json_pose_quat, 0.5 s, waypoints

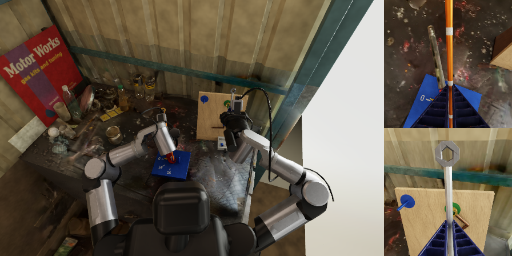R 559 -274 347, 98 -5 -20, -5 -100 0, 9. L 522 40 198, 66 0 -75, 11 -99 10, 7. Camera -115 -40 1040, 63 -4 -78, -6 -100 0
{"right": {"position": [0.559, -0.274, 0.347], "rotation": [0.015, 0.776, -0.017, 0.630], "gripper": 0.009}, "left": {"position": [0.522, 0.040, 0.198], "rotation": [0.028, 0.934, 0.072, 0.350], "gripper": 0.007}}

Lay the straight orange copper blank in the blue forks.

{"right": {"position": [0.578, -0.202, 0.281], "rotation": [0.036, 0.776, -0.047, 0.629], "gripper": 0.000}, "left": {"position": [0.464, 0.051, 0.177], "rotation": [-0.001, 0.969, 0.103, 0.224], "gripper": 0.000}}
